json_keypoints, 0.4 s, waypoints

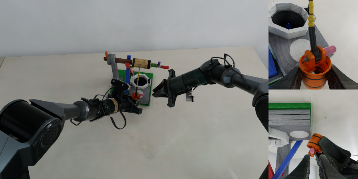R 380 -81 121, 11 72 -68, -98 20 4, 15. L 383 5 68, 50 -62 -60, -63 -74 24, 36. Camera -2 27 714, 56 -3 -83, -5 -100 0
{"right": {"points": [366.0, -167.9, 203.2, 396.7, -84.9, 120.4, 362.9, -78.1, 121.9]}, "left": {"points": [323.1, 79.5, 140.5, 365.6, -15.9, 75.1, 401.1, 25.7, 61.7]}}

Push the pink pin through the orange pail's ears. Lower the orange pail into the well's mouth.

{"right": {"points": [383.1, -239.2, 234.5, 450.8, -163.8, 166.0, 407.4, -154.2, 150.0]}, "left": {"points": [315.2, 61.7, 138.5, 388.5, -21.2, 87.3, 411.3, 15.4, 79.4]}}
